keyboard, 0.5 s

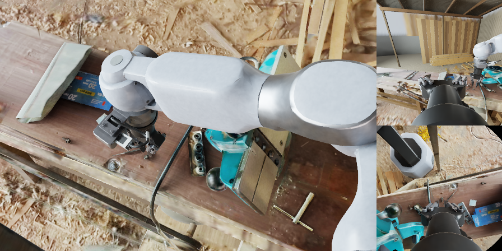R -90 908 385, 0 100 0, -83 0 56, 20. L -383 683 263, 16 25 95, 99 0 -17, 90. Camera 941, 0 90 44, 100 0 0

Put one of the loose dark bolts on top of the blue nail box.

R> a1 f4 s1 q1 x1
